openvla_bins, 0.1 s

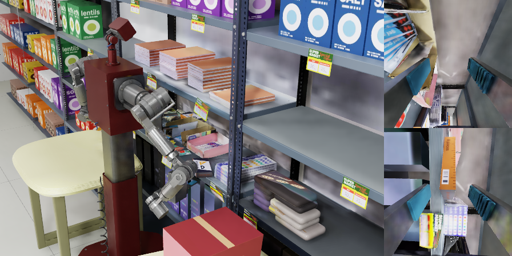R 11 227 2268, 62 -27 74, 2 -93 -35, 62. L -91 -41 2608, 96 -10 25, 0 -93 -37, 61. Camera 1091, 0 -92 -38

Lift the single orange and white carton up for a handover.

135 125 135 129 128 128 211 128 128 128 128 128 128 210
